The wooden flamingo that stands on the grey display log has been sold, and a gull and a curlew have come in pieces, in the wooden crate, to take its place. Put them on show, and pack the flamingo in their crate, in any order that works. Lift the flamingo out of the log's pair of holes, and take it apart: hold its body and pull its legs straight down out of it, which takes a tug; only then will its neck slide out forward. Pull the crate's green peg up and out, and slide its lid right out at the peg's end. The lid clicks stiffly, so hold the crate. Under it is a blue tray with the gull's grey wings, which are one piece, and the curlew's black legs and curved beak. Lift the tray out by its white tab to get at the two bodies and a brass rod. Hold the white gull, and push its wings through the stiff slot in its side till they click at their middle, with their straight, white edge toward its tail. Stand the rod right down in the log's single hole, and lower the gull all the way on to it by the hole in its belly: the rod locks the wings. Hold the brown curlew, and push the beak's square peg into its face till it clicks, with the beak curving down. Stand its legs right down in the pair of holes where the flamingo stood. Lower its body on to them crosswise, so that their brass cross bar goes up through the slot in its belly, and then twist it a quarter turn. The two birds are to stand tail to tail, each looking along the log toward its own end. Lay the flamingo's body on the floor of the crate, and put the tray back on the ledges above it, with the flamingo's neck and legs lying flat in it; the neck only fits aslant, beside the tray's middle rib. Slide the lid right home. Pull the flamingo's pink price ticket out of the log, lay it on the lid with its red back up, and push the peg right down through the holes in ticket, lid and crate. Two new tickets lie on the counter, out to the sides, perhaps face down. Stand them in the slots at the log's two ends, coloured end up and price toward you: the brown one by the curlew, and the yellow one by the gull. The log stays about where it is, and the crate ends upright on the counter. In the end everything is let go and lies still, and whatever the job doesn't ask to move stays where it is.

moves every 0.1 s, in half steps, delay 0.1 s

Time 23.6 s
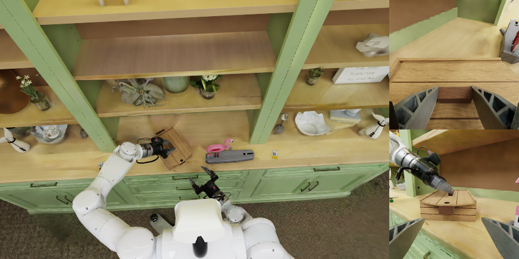C557 R495801374438500578578500562086e585770255 L461799415568557546556500417044e393729308

L512504497500504500490e506510504
L507504497e504510500
L505504496
L505504496
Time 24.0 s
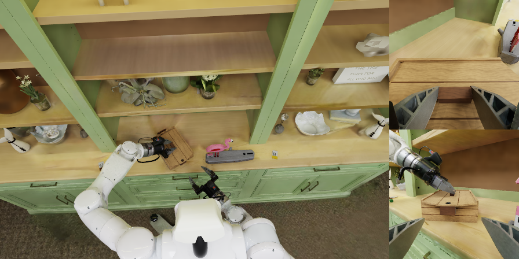C557 R495801374438500578578500562086e585770256 L463799415569557545555501416044e394729309

L505504496
L505504496
L505504496
L505504496
L505504496
R482508513501502502500 L505504496
R466514526501504502500 L505504496
R457516530501506502473 L505504496
R462514528501506502473 L505504496
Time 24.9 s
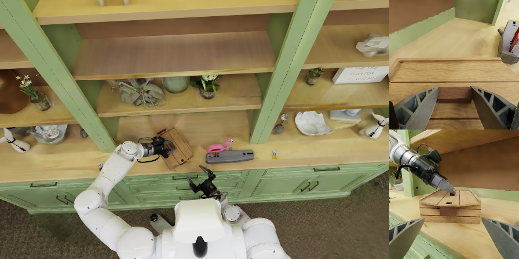C557 R490803378440499580580500560075e580773258 L463799415569557545555501416044e394730309

R471512518501504502484 L505504496
R478510514 L505504496
R482508513500502500500 L505504496
R483506512 L505504496
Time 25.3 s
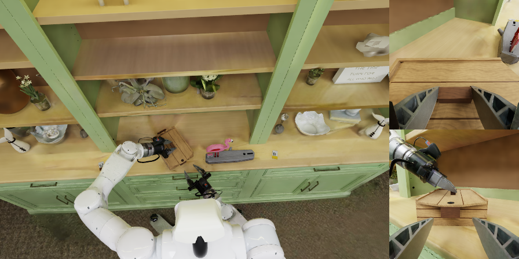C557 R486805381442499581581500558060e574776260 L463799415569557545555501416044e394730309

R484506509 L505504496
R486508508500502500500 L505504496
R492504506 L505504496
R491504504 L505504496
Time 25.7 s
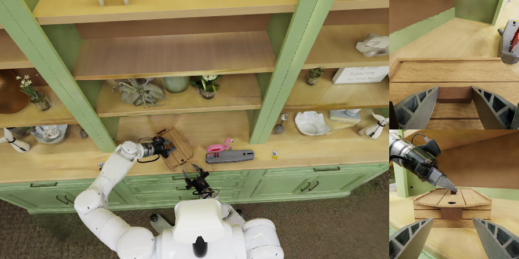C557 R483806383443499582582500557059e571778262 L463799415569557545555501416044e394730309

R492504506 L505504496
R488504508500502500500 L505504496
R492502506 L505504496
R494502501 L505504496
